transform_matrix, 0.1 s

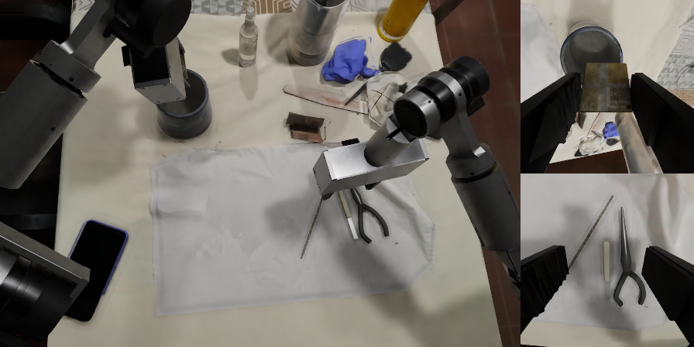R 447 -160 61, 0 0 -100, 17 -99 1, 70. L 615 115 180, 23 -11 -97, 97 10 22, 44. Camera 265 49 770, 28 -8 -96, -7 -100 6
right matrix: 0.985 0.171 0.003 0.447 0.171 -0.985 -0.005 -0.160 0.002 0.005 -1.000 0.061; gripper: 0.070
left matrix: -0.072 0.971 0.229 0.615 0.989 0.099 -0.112 0.115 -0.131 0.219 -0.967 0.180; gripper: 0.044

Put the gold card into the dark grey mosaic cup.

left matrix: -0.076 0.972 0.221 0.614 0.989 0.103 -0.110 0.118 -0.130 0.210 -0.969 0.176; gripper: 0.043
